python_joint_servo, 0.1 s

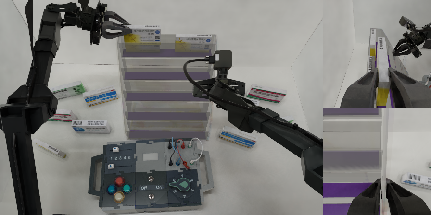R joints 23 10 24 -53 22 67, 474 -146 211, 70 1 -71, 2 -100 1, 4. L joints 3 48 -52 -79 95 84, 561 125 365, 0 -98 -20, -100 -1 5, 12. Camera 14 7 862, 49 2 -87, 3 -100 0
right.servo_j([0.410, 0.167, 0.421, -0.930, 0.387, 1.177])
right.gripper.move(0.004)
left.servo_j([0.054, 0.837, -0.901, -1.379, 1.650, 1.468])
left.gripper.move(0.012)

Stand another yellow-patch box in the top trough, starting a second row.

right.gripper.move(0.000)
left.servo_j([0.054, 0.840, -0.872, -1.377, 1.647, 1.484])
left.gripper.move(0.006)
